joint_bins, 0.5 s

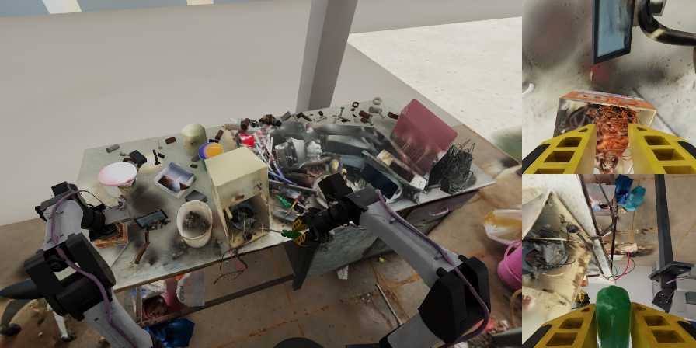R joints 23 95 82 -58 -39 108, 291 -71 190, -1 67 -74, -98 -16 -14, 22. L joints 36 116 98 -59 18 100, 385 529 107, 35 -12 -93, -86 -42 -27, 25. Camera -61 63 856, 67 -4 -74, -4 -100 2

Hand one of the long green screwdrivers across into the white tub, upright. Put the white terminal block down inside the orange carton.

128 128 128 128 128 128 25 118 101 99 125 151 117 64
